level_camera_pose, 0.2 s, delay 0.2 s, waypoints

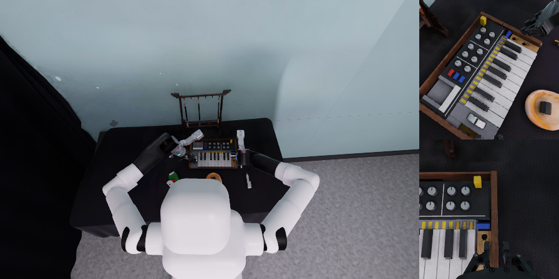R 160 1184 693, 0 84 55, 100 1 -2, 20. L -110 1142 652, 40 89 23, 52 -2 -85, 25. Camera 1257, -1 82 57, 100 1 0
R540796423500584555600501498020 L473785413540589523552498415025

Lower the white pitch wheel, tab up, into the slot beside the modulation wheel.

R540794423500583556600501498019 L463788404525595519561499421024
